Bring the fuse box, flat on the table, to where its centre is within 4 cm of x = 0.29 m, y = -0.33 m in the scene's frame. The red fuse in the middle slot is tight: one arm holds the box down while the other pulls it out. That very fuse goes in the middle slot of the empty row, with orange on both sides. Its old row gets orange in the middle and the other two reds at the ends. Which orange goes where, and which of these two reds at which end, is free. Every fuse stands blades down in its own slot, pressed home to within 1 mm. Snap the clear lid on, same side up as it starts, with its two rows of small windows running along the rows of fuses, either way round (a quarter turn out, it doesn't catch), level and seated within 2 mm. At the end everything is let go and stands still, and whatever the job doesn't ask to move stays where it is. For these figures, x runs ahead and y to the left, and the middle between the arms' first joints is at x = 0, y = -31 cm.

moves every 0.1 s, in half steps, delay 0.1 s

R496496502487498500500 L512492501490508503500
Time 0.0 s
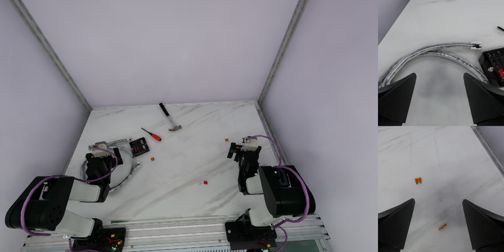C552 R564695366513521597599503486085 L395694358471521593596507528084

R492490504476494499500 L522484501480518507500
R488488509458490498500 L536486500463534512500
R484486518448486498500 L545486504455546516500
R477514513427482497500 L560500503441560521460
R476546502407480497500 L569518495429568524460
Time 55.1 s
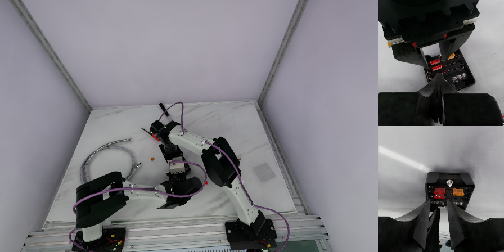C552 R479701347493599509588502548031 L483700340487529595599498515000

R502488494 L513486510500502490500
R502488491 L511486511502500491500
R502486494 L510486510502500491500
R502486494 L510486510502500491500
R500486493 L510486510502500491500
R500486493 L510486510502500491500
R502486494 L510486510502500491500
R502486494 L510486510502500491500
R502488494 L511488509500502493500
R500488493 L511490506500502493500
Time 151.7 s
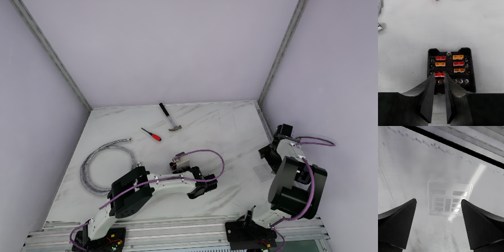C552 R596701344531593518537505407079 L483702339457538582589502546018

L507450510519500489490
L506450512519500489490
L506450512517502491490
L504450511516502492490
L504450511516502492490
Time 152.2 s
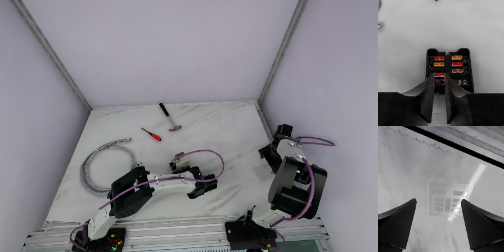C552 R596701344531593518537505407079 L483702340457538582589500546018

L503450510516502492490
L503450510516502492490
L503450510516502492490
L503450510516502492490
L503450510515502494490
L504454508515502494490
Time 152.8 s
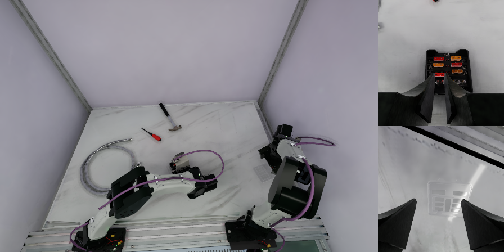C552 R596701344531593518537505407079 L483701340458537583589498546018

L502462507512502494490
L502466507511500496490
L504468505511500496490
L504466505510500497490
L504466505510502497490
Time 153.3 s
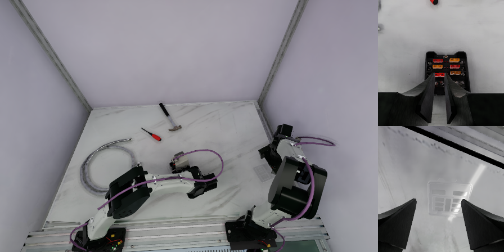C552 R596701344531593518537505407079 L483700340458536583589496546018

L501466506510502497490
L504466505510502497490
L504466505510502497490
L504466505510502497490
L504466505510502497490
L500474507509500502490
L494490508508500506490
L491500508506500509490
L492500507504500508490
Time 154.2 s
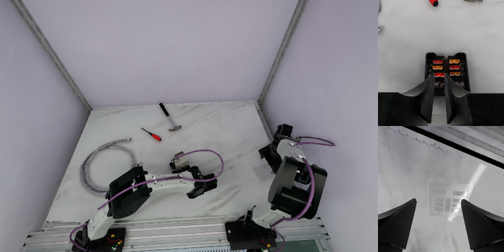C552 R596701344531593518537505407079 L483699341458535584589496546018

L494502505502500507490
L494502505502500507490
L494502505502500507490
L494502505502500507490
L494502505502498507490
L494502505502500507490
L494502505502500507490
L494502505502500507490
L494502505504500505490
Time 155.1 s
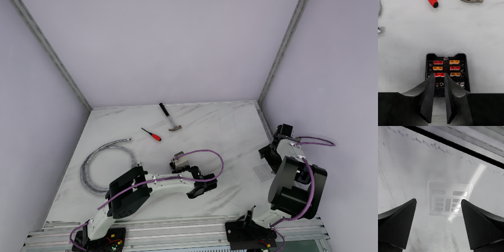C552 R596701344531593518537505407079 L483699341458534584589497546018

L494502505504500505490
L494502505502500507490
L494502505502498507490
L494502505504500505490
L494502505502500507490
L496504505502500507490
L496504505
L496502505
L495504506504500505490
L496504505504500505490
L496504505504500505490
L496504505
L496504505502500507490
L496504505
L496504505
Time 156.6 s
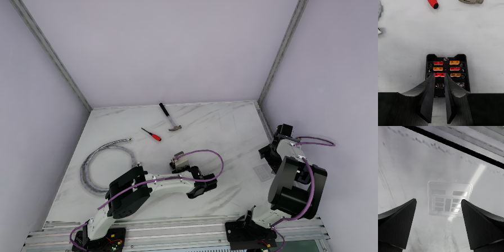C552 R596701344531593518537505407079 L483698341458534584589497546018

L495506504
L495506504
L495506504
L495506504
L495506504
L496506502
L499504502
hold
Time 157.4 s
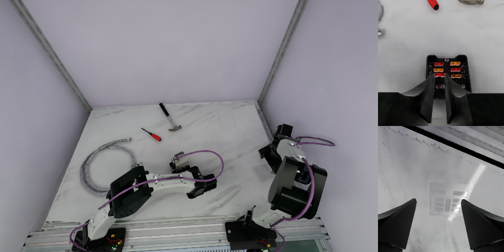C552 R596701344531593518537505407079 L482699341457532584589498546018

hold
L502498501
L502502501
L500506500499498502490
L500510500
L500512500
L500510500499500502490
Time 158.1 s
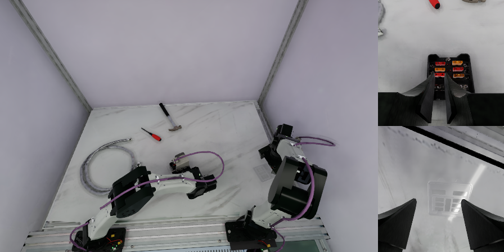C552 R596701344531593518537505407079 L482701341456532584589501546018

L500508500
L500510500499500502490
L500516497497500500490
L499522494494498501490
L499522494493498500490
L499526492491498498490
